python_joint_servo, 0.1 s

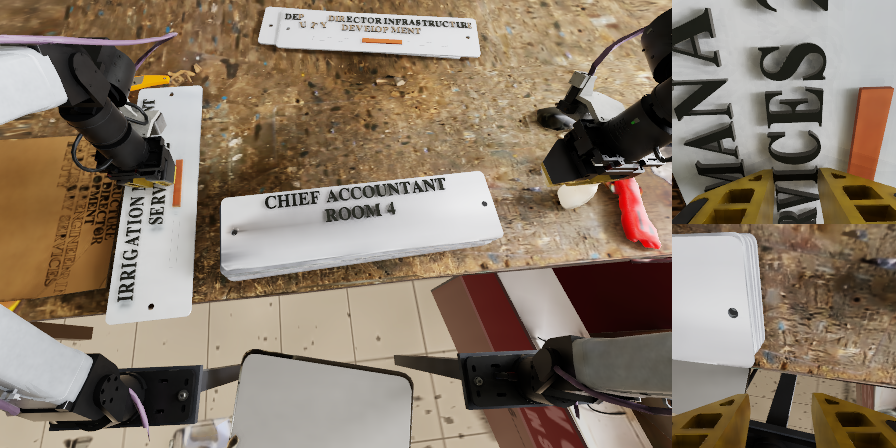R joints -12 93 82 -83 -10 -18, 271 -340 153, -3 19 -98, 9 -98 -19, 32. L joints -1 111 79 -59 0 -5, 349 303 40, -2 0 -100, 6 -100 0, 22. Camera 54 4 554, 36 -3 -93, -4 -100 2
right.servo_j([-0.213, 1.630, 1.436, -1.447, -0.178, -0.319])
right.gripper.move(0.032)
left.servo_j([-0.022, 1.939, 1.374, -1.023, 0.001, -0.087])
left.gripper.move(0.022)

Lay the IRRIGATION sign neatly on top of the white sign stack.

left.servo_j([-0.021, 1.941, 1.379, -1.022, 0.001, -0.086])
left.gripper.move(0.008)
